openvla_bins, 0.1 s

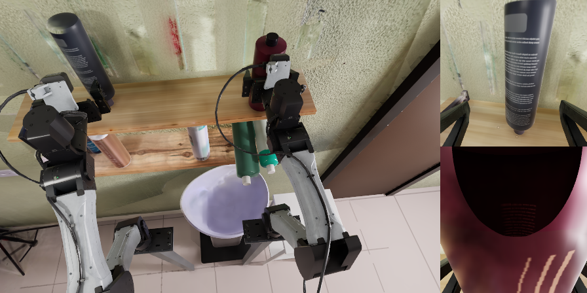R 126 -213 664, -10 -85 52, 99 -10 3, 98. L -356 -141 583, -25 -83 49, 97 -23 11, 97. Camera 884, -2 -51 -86

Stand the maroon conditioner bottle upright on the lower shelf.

128 128 128 128 128 128 255 128 128 128 128 128 128 255
